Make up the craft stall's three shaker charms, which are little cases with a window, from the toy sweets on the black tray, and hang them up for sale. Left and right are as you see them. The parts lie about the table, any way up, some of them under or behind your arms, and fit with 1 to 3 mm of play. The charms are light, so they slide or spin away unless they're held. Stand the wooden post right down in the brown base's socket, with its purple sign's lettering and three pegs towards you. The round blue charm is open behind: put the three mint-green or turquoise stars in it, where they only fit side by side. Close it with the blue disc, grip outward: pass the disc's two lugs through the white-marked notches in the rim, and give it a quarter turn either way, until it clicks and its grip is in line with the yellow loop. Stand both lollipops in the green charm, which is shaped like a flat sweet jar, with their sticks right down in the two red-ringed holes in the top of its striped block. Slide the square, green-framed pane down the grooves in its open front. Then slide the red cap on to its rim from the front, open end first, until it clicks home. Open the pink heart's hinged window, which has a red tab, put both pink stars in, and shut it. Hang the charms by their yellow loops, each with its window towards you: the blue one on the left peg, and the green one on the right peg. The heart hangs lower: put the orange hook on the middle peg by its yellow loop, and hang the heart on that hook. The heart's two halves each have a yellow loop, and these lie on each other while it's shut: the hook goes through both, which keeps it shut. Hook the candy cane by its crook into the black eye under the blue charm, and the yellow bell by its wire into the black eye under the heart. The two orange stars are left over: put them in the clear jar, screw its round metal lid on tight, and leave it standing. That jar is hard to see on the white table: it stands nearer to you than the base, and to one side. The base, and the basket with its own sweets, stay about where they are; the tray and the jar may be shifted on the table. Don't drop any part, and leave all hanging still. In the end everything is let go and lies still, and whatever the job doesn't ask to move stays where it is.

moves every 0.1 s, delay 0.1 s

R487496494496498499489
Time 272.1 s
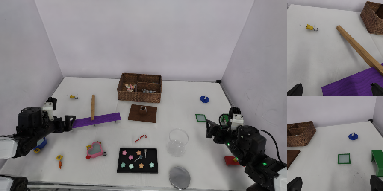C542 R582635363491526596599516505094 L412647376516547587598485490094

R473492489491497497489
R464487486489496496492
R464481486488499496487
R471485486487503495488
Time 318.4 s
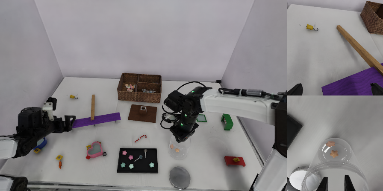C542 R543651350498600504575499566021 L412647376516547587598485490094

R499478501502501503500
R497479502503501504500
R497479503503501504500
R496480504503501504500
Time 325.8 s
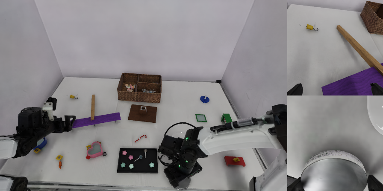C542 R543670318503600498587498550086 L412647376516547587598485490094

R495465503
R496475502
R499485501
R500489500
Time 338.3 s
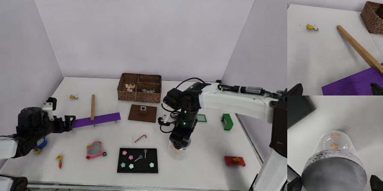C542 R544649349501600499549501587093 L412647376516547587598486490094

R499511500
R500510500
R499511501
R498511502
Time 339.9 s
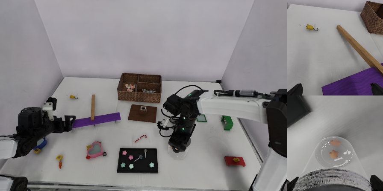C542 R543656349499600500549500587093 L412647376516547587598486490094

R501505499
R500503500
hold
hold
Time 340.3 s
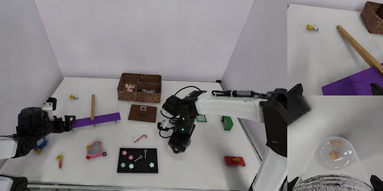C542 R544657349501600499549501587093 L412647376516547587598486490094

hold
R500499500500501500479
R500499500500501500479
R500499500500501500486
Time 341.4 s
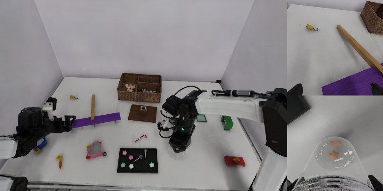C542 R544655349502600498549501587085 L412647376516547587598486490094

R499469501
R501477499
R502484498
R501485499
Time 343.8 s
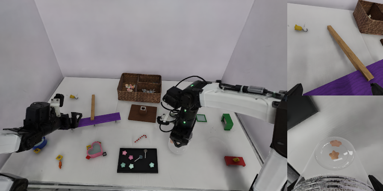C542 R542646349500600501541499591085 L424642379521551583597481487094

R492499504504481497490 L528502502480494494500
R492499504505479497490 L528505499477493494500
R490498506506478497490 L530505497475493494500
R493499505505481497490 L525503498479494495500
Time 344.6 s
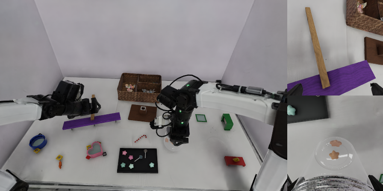C542 R537644350501600508508492599085 L443640383524573564595468501094

R486497508507472497490 L541502489470496491500
R486497508507471497490 L540504486469496491500
R486497508508471497490 L539504483468497491500
R485496508508471497490 L538504481468497491500
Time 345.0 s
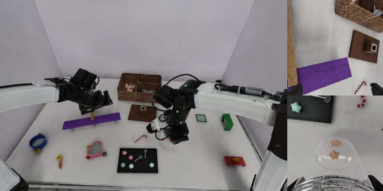C542 R533642351499599514479486597085 L459638385532584544590459513094

R484496508508471497490 L537503480467497491500
R484495509508471497490 L537503479467498491500
R484496509508471497490 L537502478467498491500
R484496508508471497490 L536502476467498491500
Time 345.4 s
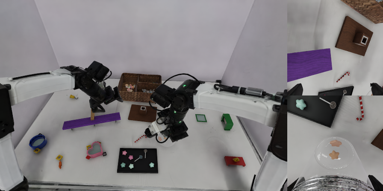C542 R530640352496598519457482589085 L469637385539588526586455525094

R484496508508471497490 L535502474467498491500
R483496508508471497490 L535501473467499491500
R483496508508471497490 L534500473466499491500
R482496508508471497490 L533500472466499491500
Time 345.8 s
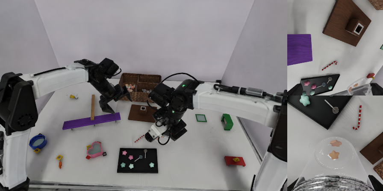C542 R526638354492597523433478571085 L482637384548588503580454539094

R482496508508471497490 L532499471466499491500
R482495508508471498490 L531499470465499491500
R482495507508471498490 L531498469465499491500
R482495507508471498490 L530497469465499490500
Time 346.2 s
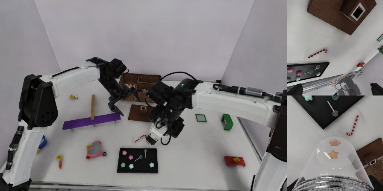C542 R522637355488596526417476550085 L492638382557581483575457551094

R484497505506478499490 L528497468465499491500
R487499504504485500490 L528495468465499490500
R491501502503491500490 L527495469465499490500
R492502501502495500490 L526495468464499490500
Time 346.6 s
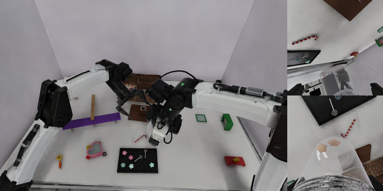C542 R520636356485595528410475535085 L500639378564570468571463560094

R493502501501497501490 L523495468464499490500
R493502501 L520494470466499491500
R494501501 L515492473471499493500
R496501501 L510492476476499494500
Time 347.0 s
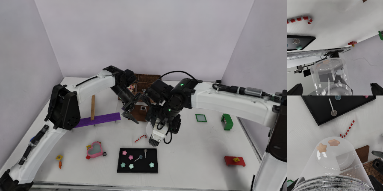C542 R519636357484595528409475532085 L507641373571553453567474570094

R497499500 L506493478479499494500
L503497478481500495500
L502492480484500495500
L504483482487500493500
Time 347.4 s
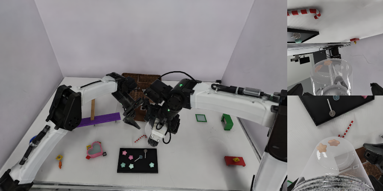C542 R518636357483594528409474531085 L508646369572544446565484574094

L503481482487500492500
L503478483489500493500
L503473486492500493500
L503470489494500494500
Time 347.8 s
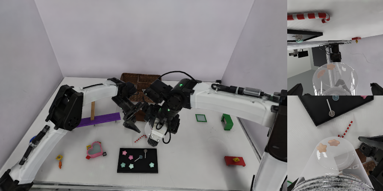C542 R518636357483594528409474531085 L508649367573539444564488576094

L502470489495500495500
L501472489495501496500
L500474489494501496500
L500477490495501497500
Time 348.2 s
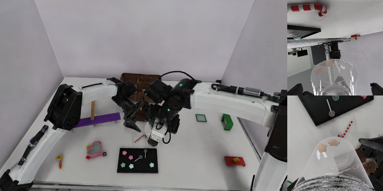C542 R518636357483594528409474531085 L509645366575536444564486576094

L500483492496500498500
L499491495497500499500
L499499498
L499505500
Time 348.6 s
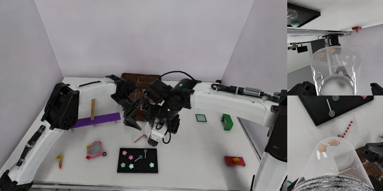C542 R518636357483594528409474531085 L509639364576532443563486576094

L499508501
L499508501
L499507501
L499507501
L499507501
L500507501
L500507501
L500507501
L500507501
L500507501
L500506501
L500506501
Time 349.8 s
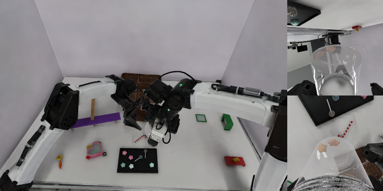C542 R518636357483594528409474531085 L509640364575532443564487576094

L500504501
hold
hold
hold
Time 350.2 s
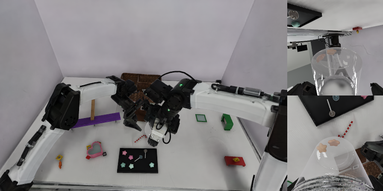C542 R518636357483594528409474531085 L509641364575532442564488576094

L507502495
L514504488
L519505484
L523496483503501499500
L520482491506500496500
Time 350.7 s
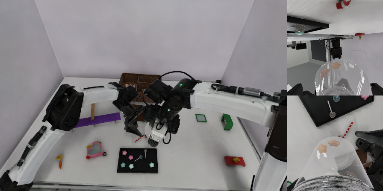C542 R519636355483595526408475532085 L511650359574532440564496577094

R499499504 L518476493507500495500
R498498505 L516475494507500495500
R498498504 L516474493507500495500
R498498504 L514474493507501494500
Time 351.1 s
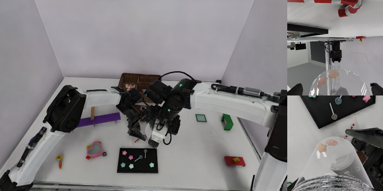C542 R519636355483595526408475532085 L515651358574533441563496577094

R499499503 L513475493506501495500
R500499503 L513475493506501495500
R501500503 L513476491505501495500
R502500501 L513477491505501495500
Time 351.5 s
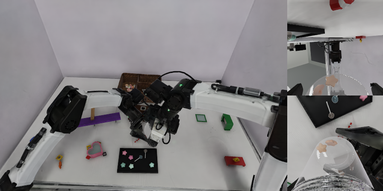C542 R518636356482594528409473532085 L517651357574533442563494577094

R502501500 L512478492505501496500
R502501499 L510478493505501496500
R502501499 L507478495505501496500
R502501498 L505478497505501496500
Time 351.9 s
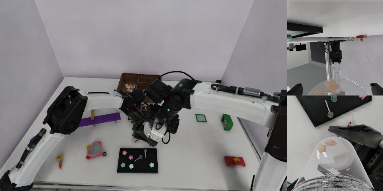C542 R518636357482594528409473532085 L519651355574533442564494577094

R502501498 L504478497505501496500
R502501498 L504478497505501496500
R502501499 L504478497505501496500
R502501498 L504479497504501496500
R502501498 L503481498503500497500
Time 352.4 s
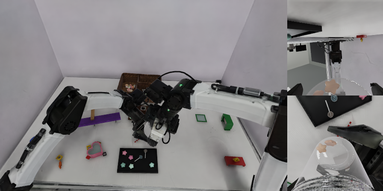C542 R518636357482594528409473531085 L520649355574534442564492577094

R502501498 L501487500502500497500
R502501498 L500496502
R501501498 L499504503
R501501498 L499507502
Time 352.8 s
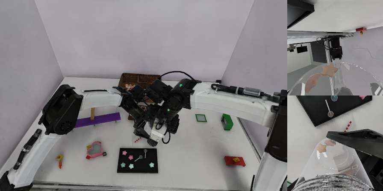C542 R518636357482594528409473531085 L521644354575533443564487576094

R501501498 L499507502
R501501499 L499507502
L499506501
L499506500
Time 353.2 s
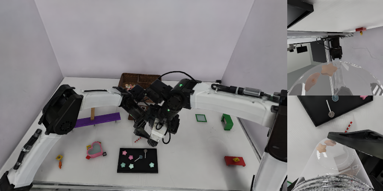C542 R518636356483594528409474531085 L521644354575533443564487576094

L499506499
L499506500
L500505500
L500505500
L500504500
L500503500
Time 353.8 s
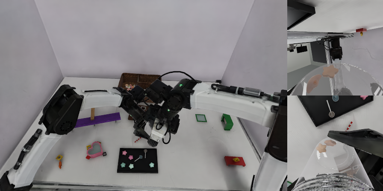C542 R518636356483594528409474531085 L521645354575533442564488576094

hold
hold
L500498500
L500498500
L500498500500500500476
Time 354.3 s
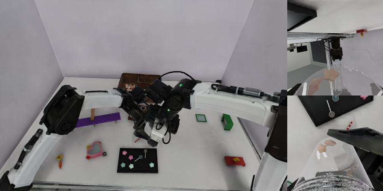C542 R518636356483594528409474531085 L521646354575533442564489576094

L500498500500500500476
L500498500501500500484
L500498500501500500486
L500498500501500500486
